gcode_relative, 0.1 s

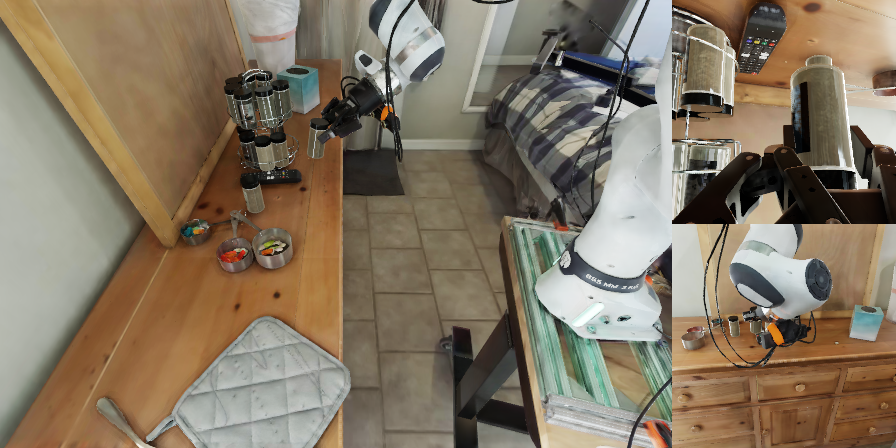R 609 -196 150, 70 51 -50, -59 81 0, 43. Camera 392 511 545, 18 -70 -69, -97 -24 -1

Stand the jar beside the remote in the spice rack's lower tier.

G91 G1 X3.2 Y-11.3 Z-0.7 A0.4 B-0.3 C-0.7 S3.0
